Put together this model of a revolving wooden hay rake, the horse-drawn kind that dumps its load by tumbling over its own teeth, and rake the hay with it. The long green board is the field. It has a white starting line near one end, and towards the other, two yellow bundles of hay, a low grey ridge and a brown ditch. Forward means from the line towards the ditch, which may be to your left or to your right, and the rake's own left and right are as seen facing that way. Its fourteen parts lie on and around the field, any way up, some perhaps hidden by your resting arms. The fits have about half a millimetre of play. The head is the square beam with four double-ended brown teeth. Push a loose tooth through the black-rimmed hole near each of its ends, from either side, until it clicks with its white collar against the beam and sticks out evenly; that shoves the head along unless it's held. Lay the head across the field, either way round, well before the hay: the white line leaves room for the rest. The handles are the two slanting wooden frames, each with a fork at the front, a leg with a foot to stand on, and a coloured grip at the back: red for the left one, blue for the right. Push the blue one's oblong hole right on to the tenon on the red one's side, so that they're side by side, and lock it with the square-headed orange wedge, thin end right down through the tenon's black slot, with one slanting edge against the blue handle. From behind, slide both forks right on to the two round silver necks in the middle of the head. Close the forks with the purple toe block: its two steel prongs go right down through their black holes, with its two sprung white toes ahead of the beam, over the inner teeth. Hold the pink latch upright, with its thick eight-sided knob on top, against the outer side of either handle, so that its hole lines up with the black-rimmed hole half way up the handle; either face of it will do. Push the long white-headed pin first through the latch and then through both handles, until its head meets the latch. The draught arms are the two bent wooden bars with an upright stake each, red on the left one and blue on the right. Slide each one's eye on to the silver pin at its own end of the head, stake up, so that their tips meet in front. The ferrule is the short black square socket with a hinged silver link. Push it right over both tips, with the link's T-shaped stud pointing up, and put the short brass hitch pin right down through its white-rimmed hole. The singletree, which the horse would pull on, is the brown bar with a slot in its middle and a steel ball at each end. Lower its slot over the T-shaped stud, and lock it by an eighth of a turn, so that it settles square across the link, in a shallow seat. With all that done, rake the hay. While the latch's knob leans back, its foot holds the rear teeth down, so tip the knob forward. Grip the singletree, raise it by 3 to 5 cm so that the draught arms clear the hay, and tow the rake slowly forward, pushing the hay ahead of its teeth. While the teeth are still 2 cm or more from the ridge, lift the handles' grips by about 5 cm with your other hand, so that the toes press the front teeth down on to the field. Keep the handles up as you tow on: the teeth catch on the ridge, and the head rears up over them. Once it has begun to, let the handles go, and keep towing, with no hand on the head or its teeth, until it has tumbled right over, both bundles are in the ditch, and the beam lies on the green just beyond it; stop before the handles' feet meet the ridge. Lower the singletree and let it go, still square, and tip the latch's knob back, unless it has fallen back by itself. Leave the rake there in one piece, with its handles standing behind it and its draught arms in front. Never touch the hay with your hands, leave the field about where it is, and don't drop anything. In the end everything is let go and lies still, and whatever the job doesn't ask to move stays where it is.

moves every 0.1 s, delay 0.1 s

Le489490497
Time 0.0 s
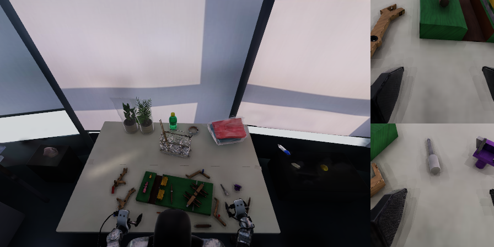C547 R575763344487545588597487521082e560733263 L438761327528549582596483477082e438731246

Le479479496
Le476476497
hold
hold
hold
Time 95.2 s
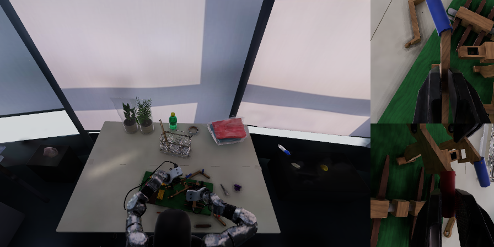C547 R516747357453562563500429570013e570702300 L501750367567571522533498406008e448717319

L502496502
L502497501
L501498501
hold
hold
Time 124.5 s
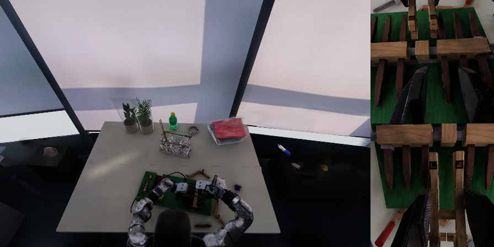C547 R536754347477597505519499598032e565696307 L516758346585549480476501403032e454726316

L499506499499500501468
L499503498499500501482
L500502499499500500494
L500501499499500500494
L499501499499500500494
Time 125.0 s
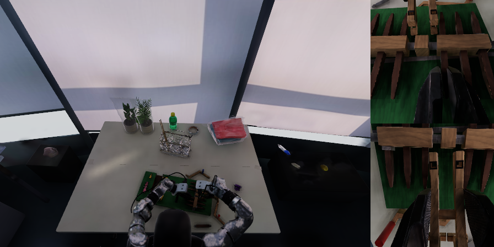C547 R536754347477597505519499598032e565696307 L516759346584550480477501403007e454726315

L499501500499496500494
L498501501499492500494
L498501501499493500494
L498501501499496501494
R500499503499500501490 L499501502
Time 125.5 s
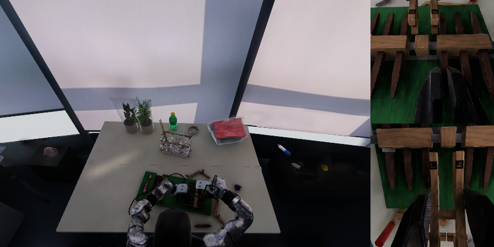C547 R536754347477597505519499598032e565696307 L516759345585549484482500402007e452727314

R499499505498500501490 L498501502
R499499505 L498501502
R499498504 L498501502
R500498502 L498501502
R499499502 L498501502
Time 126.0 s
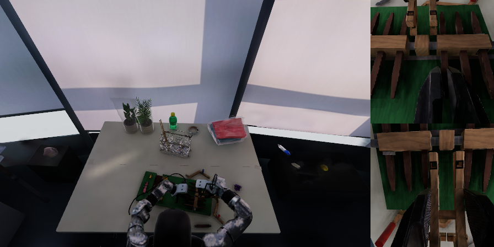C547 R536754348475597503520502598032e565697308 L516759345585550484482500402007e452727314

R499499502 L498501502
R499499502 L499501501
hold
hold
hold
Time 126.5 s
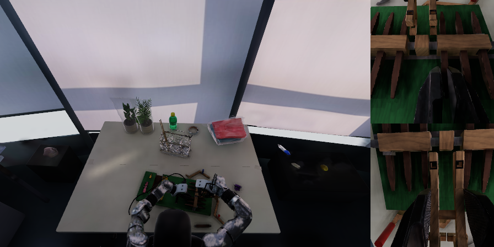C547 R536754348475597503519502598032e564697308 L516759345585550485482500402007e452727314

R502500500500501500490
R503500499499503500490
R502503499
R501506499
R499508499
R498510499
R499507499
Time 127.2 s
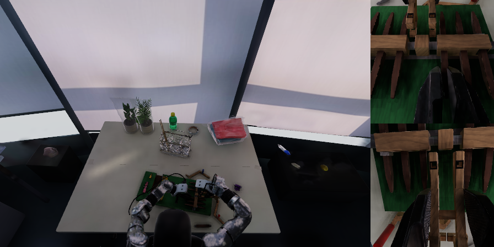C547 R536755348475597503520502598032e564697308 L516759346585550485483500402007e452727314

R500504499
R499502498
R497503498
R494503499
R492502500
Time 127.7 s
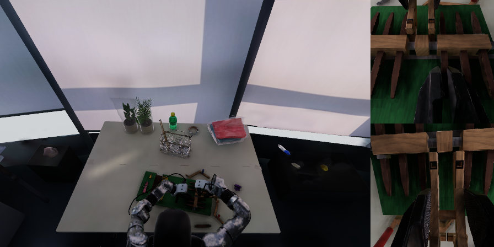C547 R535756348476597503521502598032e563698309 L516759346586550485483500402007e452727314

R493501500
R494500500
R493500500
R493499501
R492499501
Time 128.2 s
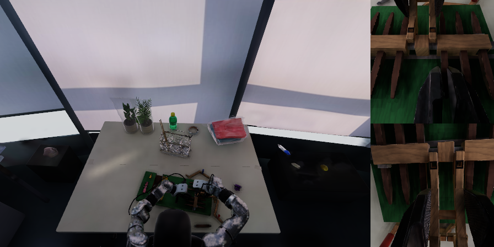C547 R533757349476597503521502598032e562699310 L516759346586550485483500401007e452727314

R492499501
R492500501
R492500501
R492500501
R492500500
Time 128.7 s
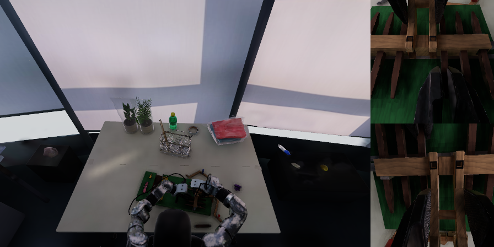C547 R529757349476597503521502598032e561699312 L516759346586550485483500401007e452727314

R495500500
R498500499
R498499499
hold
R499499500500500501514 L500500500500500500514
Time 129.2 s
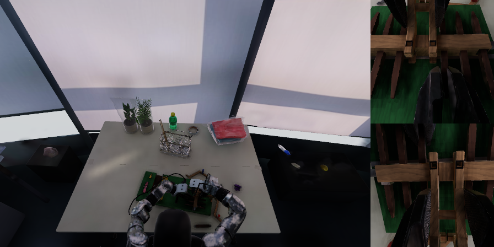C547 R528757349476597503521502598032e560699312 L516759346586550485483500401007e452727314

R499499500500500501514 L500500500500500500509
R499500500500500501512 L500499500501501499506
L503496498501503499500
L503496499
L503496499
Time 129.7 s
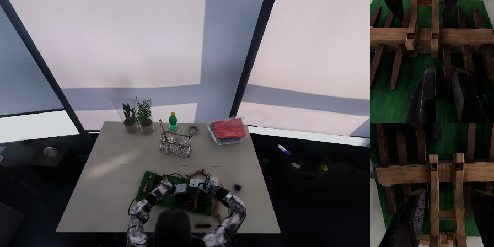C547 R528757349475597503521502598044e560699312 L515761346585550486484499401015e452727314

L503497500
R502494499 L498492500
R504487499500500499500 L492487501
R506475499500499499507 L484480503500499499506
R505468498500499499507 L480473504500499498506
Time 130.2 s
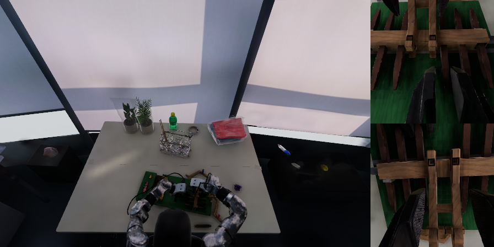C547 R529754350476597504522501598045e561697312 L513758346584551485483500402016e450727314

R517471500502493496500 L486479504
R527477501504486494500 L495487501
R523488502504486494500 L500494501
R525488503505485493500 L500495501
R528486504506483491500 L500496502
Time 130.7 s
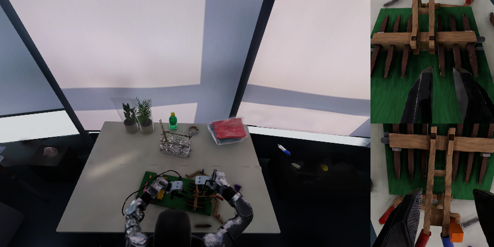C547 R536743350479598505509497600050e564691308 L509753346585551485482500402021e446725314

R536483506507480488500 L500496502
R535485507507479487500 L499497502
R534490509507480486500 L500498502
R534493510508481486500
R532498512508481486500
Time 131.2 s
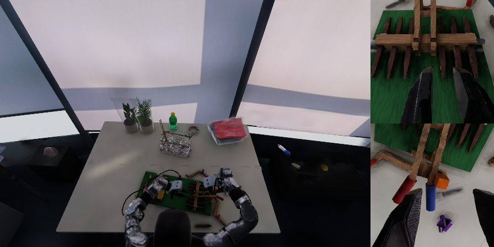C547 R550737352492599511480488597050e567688303 L509752347585550486483500401021e446725314

R532501513508481486500
R532507513507481486500
R533512511507481485500
R533516510506481485500
R532517510506481485500
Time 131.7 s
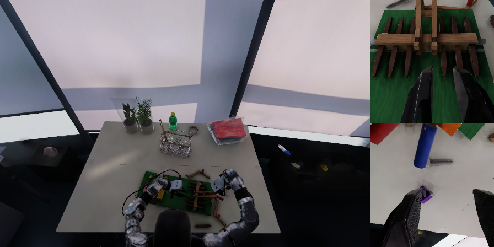C547 R563738358506597523451483585050e568689302 L509752347585550486484500401021e446725314

R533518508505481486500
R532519507505481486500
R532519504504480486500
R533520502504480486500
R523514499501487490500
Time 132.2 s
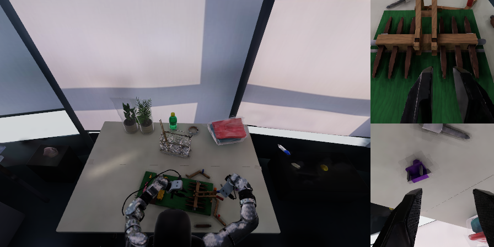C547 R575745362515592536425487565050e568691303 L509752347585550486483500401021e446725314

R520515497500488491500
R517515497501489492500
R519517496501488491500
R514511496500492493500
R512510496500494494500
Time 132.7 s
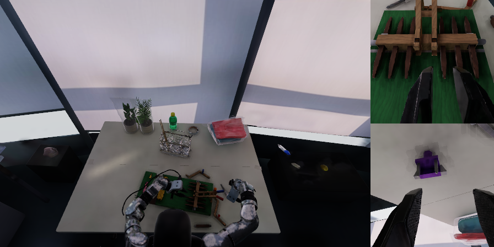C547 R581750362517589542413493549050e568692302 L509752347585550486483500401021e446725314

R511510496501495495500
R511511496501494495500
R510509496501495495500
R510509496500495495500
R510509496500495496500
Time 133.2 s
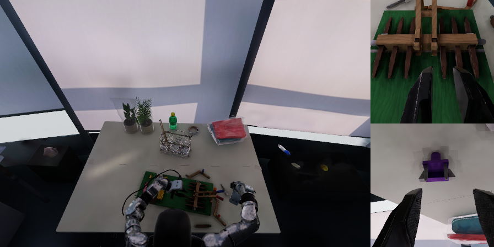C547 R584754362517587545409497541050e569693301 L509752347585550486483500401021e446725314

R510509496500495496500
R508507497500497496500
R507505497500499497500
R505503497
R505503497
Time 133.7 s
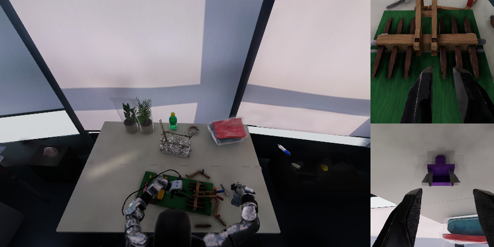C547 R585756361517586547407498536050e569694301 L509752347585550486483500401021e446725314

R506502497
R506503497
R505502497
R503501498
hold
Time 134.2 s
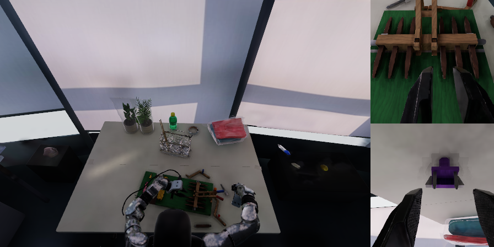C547 R586756361518586547407500536050e569694301 L509752347585550486483500401021e446725314

hold
hold
R502513504 L500499502507501499500
R504527509 L501497505515502497500
R506529512500501499500 L500496506521503497500
R509522512 L499497507523503497500
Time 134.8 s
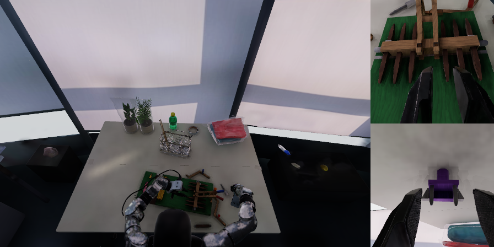C547 R586763362517587546406499535050e568698303 L510751348587549488481510402021e445725314

R510509507 L498496507523503497500
R507503503 L499496506523504497500
R505499500500501499460 L498495506523503497500
R502500500500500499460 L497495505523503496500
R500500500500500500462 L496495504522503496505
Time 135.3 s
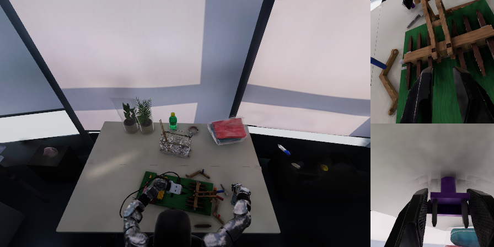C547 R588766365519586547407500537035e564702307 L510749351589545500478543412021e443726312

R500500499499500500469 L496494504523504496505
R500500499499500500469 L495494504522503496500
R500500499499500500469 L493494504522503496500
R497486500500503503490 L492494503521503496500
R493471500501506506490 L492495502519504496500
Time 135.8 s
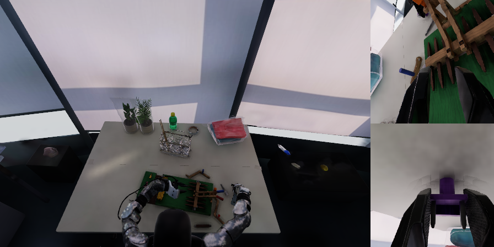C547 R588766364519587546407501537032e565702307 L509745352592537509479570432025e442726311

R491468501502506508490 L493497501514503497500
R483473503502508513490 L491496501515503497500
R478477503502511516490 L490493502518504496500
R473476504503513520490 L486492502521505496500
R470476505503514521490 L484491501521506495500
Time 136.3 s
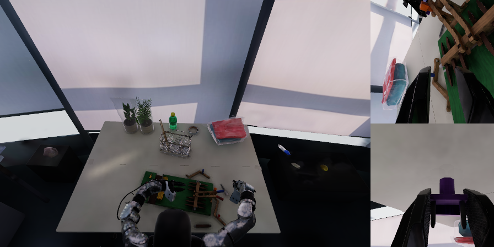C547 R585755364514588544414489549032e567696305 L506742353595528512481587454025e441725311

R465478507503513522490 L479490500521507495500
R463479508503513522490 L475490500520508495500
R466483508503512520490 L471489499516509497500
R471486509503510517490 L471491497510509499500
R477490507502508514490 L473493496505507501500
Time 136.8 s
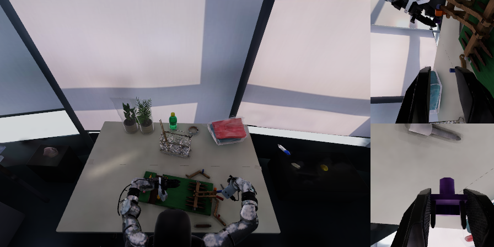C547 R573748365499590544430468564032e568693302 L498734355599514508487598487025e442719316

R482492506502506511490 L477498496503506502500
R487493505502504508490 L484502497501504502500
R487493504501504508490 L490506498500502503500
R487493504501505508490 L493508499499500503500
R486493504501505508490 L496505500
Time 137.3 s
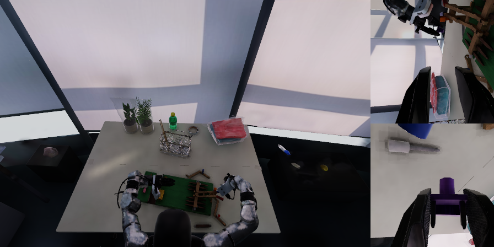C547 R568747366493589545440460569032e569693302 L491731354599513501487599493025e443710320

R487494504501504508490 L496504500
R488494504502504508490 L497503500
R488494504502504508490 L497503500
R487494504502504507490 L498502500
R491494504501503505490
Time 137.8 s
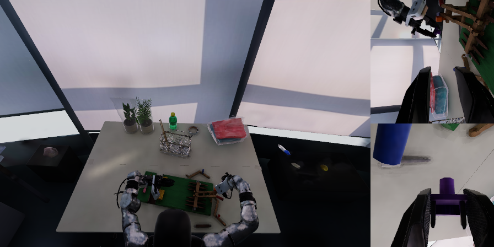C547 R564746366488588545447456572032e569694302 L491732354599515501485599493025e442710320

R494495504501502504490
R496495503501501503490
R495495504502500503490
R495495503502500503490
R496495503502500503490
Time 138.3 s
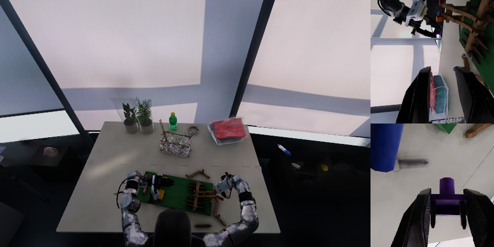C547 R563746367487588545450455574032e569694302 L490732354599515501485599493025e442710320

R496496503
R498498501
hold
hold
hold
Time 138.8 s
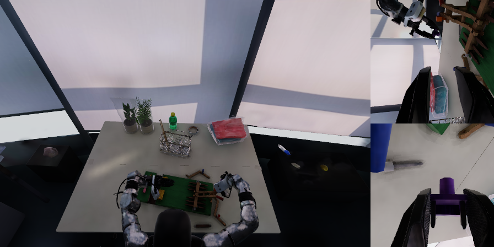C547 R562745367485587547451453573032e569694302 L490732354599515501485599493025e442710320

hold
R489498501499504506490
R478495502499509513490
R471493502498513518490
R469493502498513520490
R470493501497513520490
R471493500497513520490
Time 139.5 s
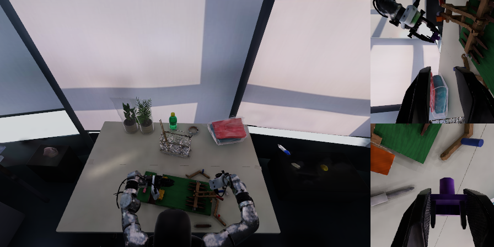C547 R552743368474584548472446579032e569694301 L490732354599515501485599493025e442710320

R471493499496513520490
R471494498496513520490
R471495497496513520490
R471496496496513520490
R472496495496514520490
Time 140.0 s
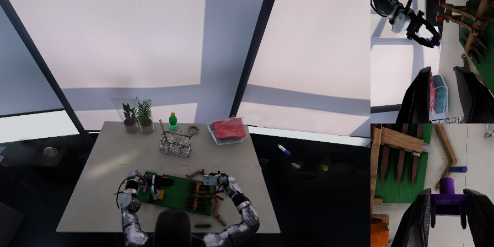C547 R540741367460577550504447585032e570695301 L490732354599515501485599493025e442710320

R472497494496514519490
R472498493496513519490
R472498493496513519490
R472497492496513519490
R470497491495513519490
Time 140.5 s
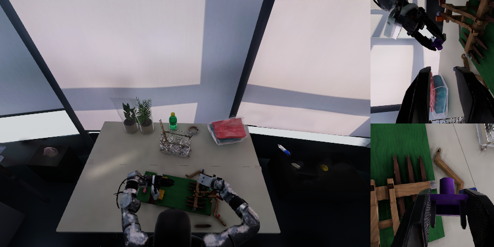C547 R528741365450566556536458583032e570696300 L490732354599515501485599493025e442710320

R470497490495513519490e500513500
R469497490494513519490e499515501
R470493490495513518490
R470490491495513518490
R471492489494513518490
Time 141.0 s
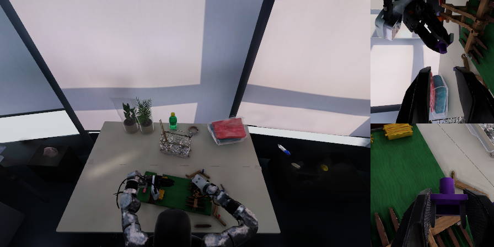C547 R516740361446557562563478575032e570701300 L490732354599515501485599493025e442710320

R470493488493513518490
R472492488493512516490
R475491489494510514490
R480491491495508512490
R487494494497505508490
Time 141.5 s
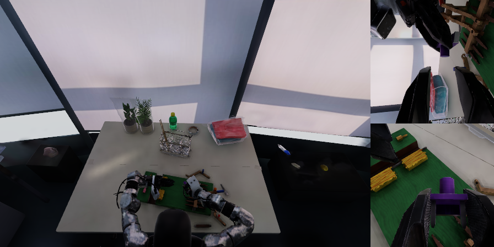C547 R505738357446551567578501562032e568706302 L490732354599515501485599493025e442710320

R489495495498504506490
R490495495498503505490
R488495494498503506490
R489495495498503506490
R489495495498503506490
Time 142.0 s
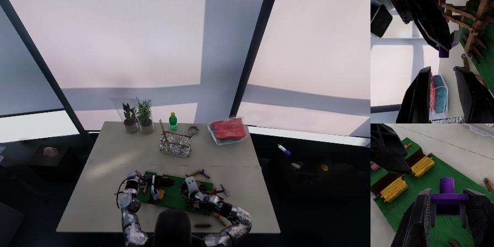C547 R501737355447549569583510555032e566709303 L490732354599515501485599493025e442710320

R490495495498503505490e495512501
R491496495499502505490e495512501
R493496497
R497496499
R497497498
